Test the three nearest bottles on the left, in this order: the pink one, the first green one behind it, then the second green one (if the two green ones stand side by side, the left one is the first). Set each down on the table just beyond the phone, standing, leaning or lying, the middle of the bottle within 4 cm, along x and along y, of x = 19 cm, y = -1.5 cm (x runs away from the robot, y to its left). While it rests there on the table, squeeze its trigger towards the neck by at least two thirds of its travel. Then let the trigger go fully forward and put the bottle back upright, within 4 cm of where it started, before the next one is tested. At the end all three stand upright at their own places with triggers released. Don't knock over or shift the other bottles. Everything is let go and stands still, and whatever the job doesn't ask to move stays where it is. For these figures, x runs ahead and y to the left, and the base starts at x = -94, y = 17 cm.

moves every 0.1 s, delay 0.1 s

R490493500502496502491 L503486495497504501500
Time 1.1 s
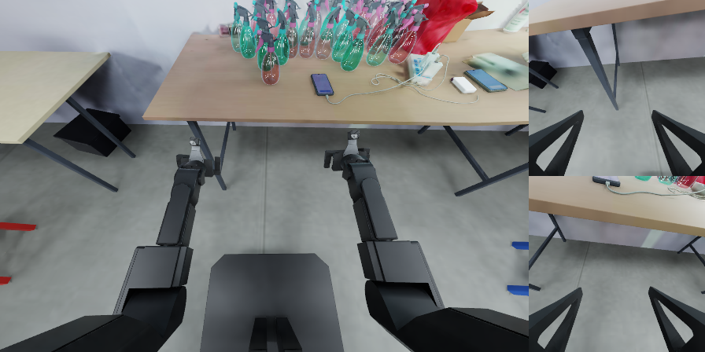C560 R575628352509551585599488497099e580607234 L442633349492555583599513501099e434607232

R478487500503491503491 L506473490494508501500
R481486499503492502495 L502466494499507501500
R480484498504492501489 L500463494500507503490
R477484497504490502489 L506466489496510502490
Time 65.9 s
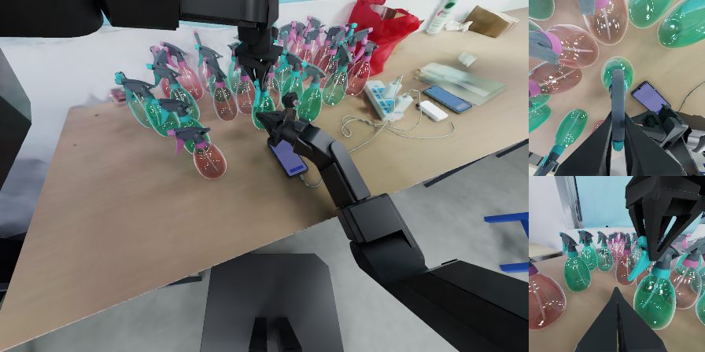C560 R489581350418498557557501582000e571600261 L492572366499600501593501463011e444496311

R483490503 L505504500499498499490
R484490504 L506505499
R485490503 L505506498499499498490
R488489502 L504506497
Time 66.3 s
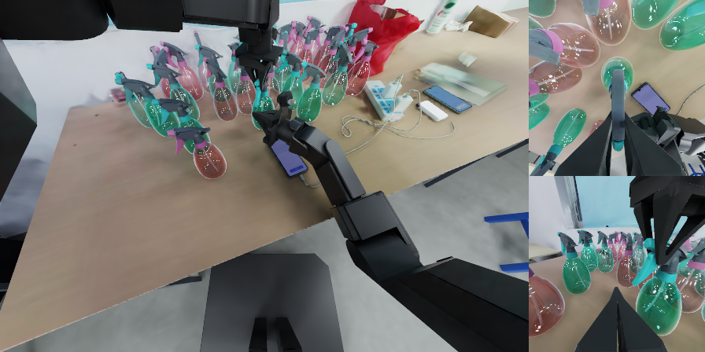C560 R486581351418498557557501582000e569600262 L492572366499600501594502466011e445496311

R490489501 L504506496
R491490501 L504506496
R491490501 L504505496
R491490501 L504506496
R493491501 L504506496
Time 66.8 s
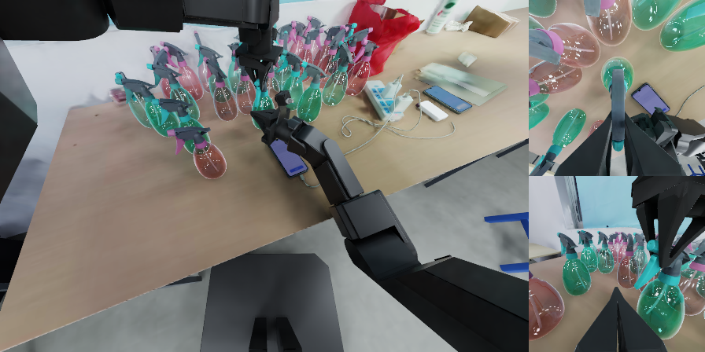C560 R485581351418497557557501582000e568600263 L492572367499600502594502466011e445496311

R496495500 L502505496
R499498500 L501505497
R499498500 L501505497
L500505497
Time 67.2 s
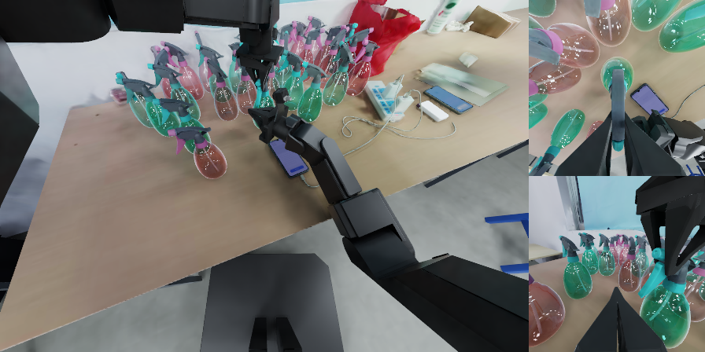C560 R484579352418496556556500583000e567599264 L492572367500600502594501467011e445497311

R499498500 L500505497
L500505497
L500505497
L500505497
L500505497
L500505497
L500505497
R504500510 L500505497
R506500518500501500500 L500506497
R508501518 L500506497
R509502515 L500506497
R509504513 L500506497
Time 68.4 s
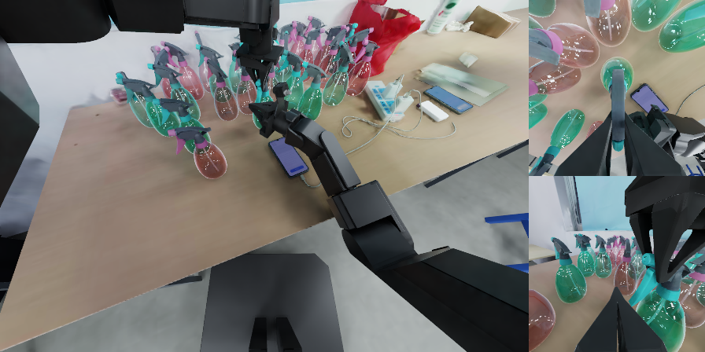C560 R484579357418496557557500582000e567597268 L493572367500600502594501467011e445497311

R510502514 L500506497
R510500512 L500506497
R510501510 L500506497
R511501510 L500506497
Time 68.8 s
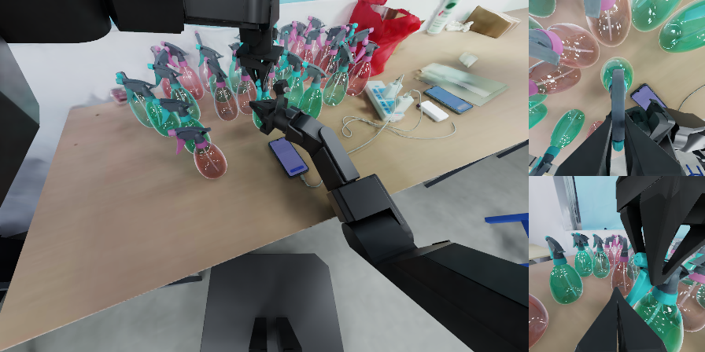C560 R484579360417496556556500583000e567595271 L493572367500600502594501467011e445497311

R511500511 L500506497
R512499512 L500506497
R512499511 L500506496
R512498508 L500506496
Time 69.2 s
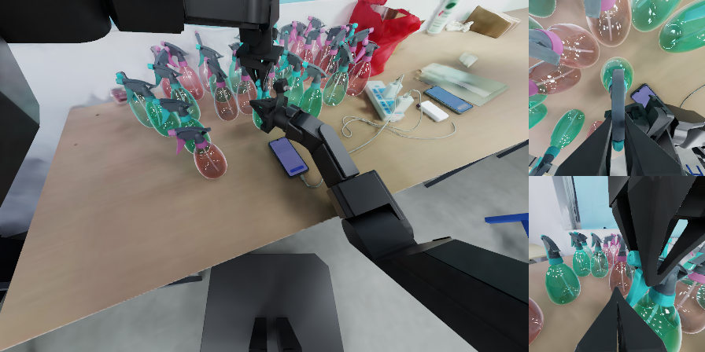C560 R484580362417496556556500583000e567594273 L492572367500600502594501467011e445497311

R512498505 L500506496
R511498504 L500506496
R511498504 L500506496
R511498504 L500506496
R511499504 L500506496
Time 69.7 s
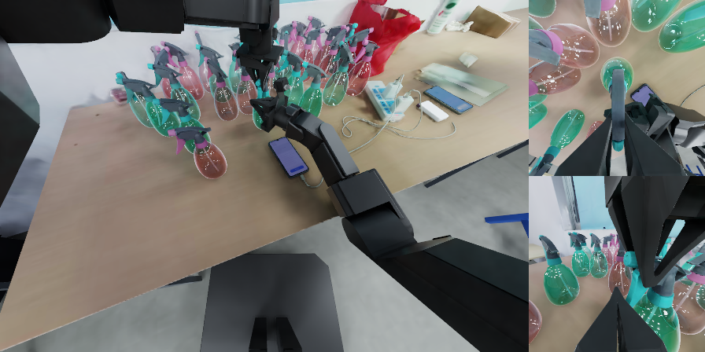C560 R485580363417496556556500583000e567594273 L493572367500600502594500467011e445497311

R508499503 L500506496
R504498502 L500506496
R501498500 L500506496
L500506496
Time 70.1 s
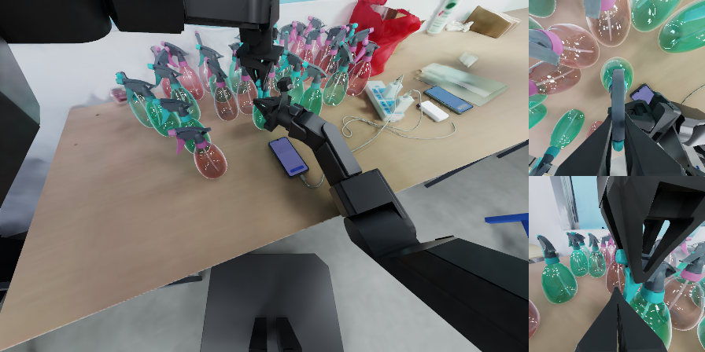C560 R487580364418496557557500582000e568595272 L493572367500600502594500467011e445497311

L500506496
L500506496
L500506496
R497499486 L500506496
R494499471 L500506496
R492499468 L500505496
R506502471 L500505496
R520500475 L500505496
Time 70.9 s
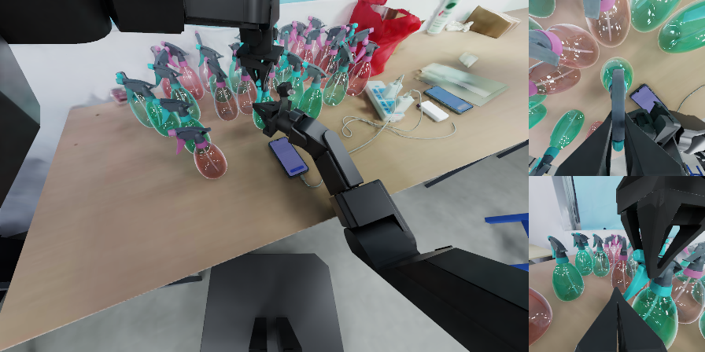C560 R487580356418497557557501582000e570597266 L493572367500600502594500467011e445497311

R523499480 L500505496
R520502482 L496497496499503500490
R516500482 L493488496499505500490
R510500486 L486481493499511500490
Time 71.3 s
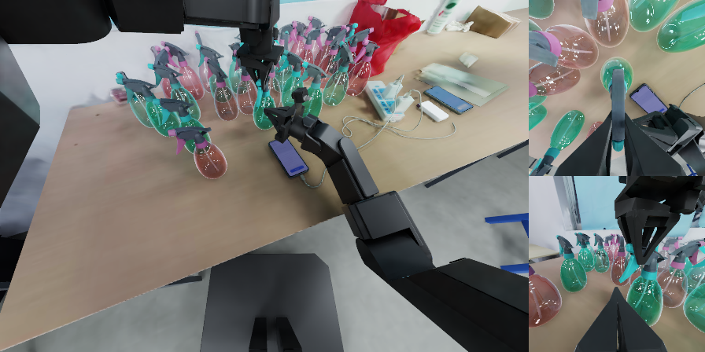C560 R497579351418496558558500582000e575599261 L492572366501600501593499464011e443496311

R503503492 L481474492500516501490
R495502494 L473472495502517501490
R495501494 L469472498503517501490
R495501494 L466478496502518501490
